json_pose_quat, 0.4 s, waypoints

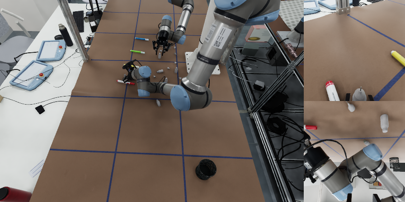R 361 152 219, 18 95 -26, -98 18 -2, 40. L 616 210 23, 54 -47 -70, -65 -76 0, 34. Camera 383 1114 1006, 2 -57 -82, -100 -3 0
{"right": {"position": [0.361, 0.152, 0.219], "rotation": [0.470, -0.513, 0.607, 0.385], "gripper": 0.040}, "left": {"position": [0.616, 0.210, 0.023], "rotation": [0.134, 0.864, -0.321, 0.363], "gripper": 0.034}}

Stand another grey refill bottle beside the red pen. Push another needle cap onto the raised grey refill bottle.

{"left": {"position": [0.616, 0.211, 0.048], "rotation": [0.134, 0.865, -0.321, 0.363]}}
